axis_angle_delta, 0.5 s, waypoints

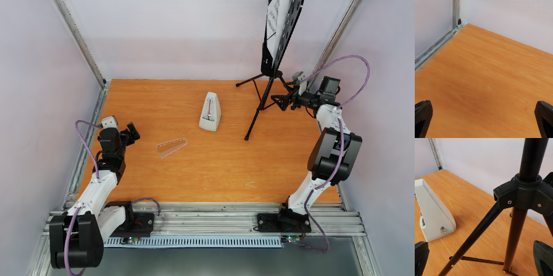R 478 -305 238, 62 73 -28, 75 -66 -6, 92. L 330 344 172, 90 20 -38, 29 -93 21, 92. Camera -172 6 942, 51 -1 -86, 0 -100 1

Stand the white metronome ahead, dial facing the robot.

right position: -6.4 16.0 -2.6; rotation: -0.12 0.07 -0.99 39.5
left position: 0.0 0.0 0.0; rotation: 0.23 -0.79 0.57 0.1; gripper: 9.2
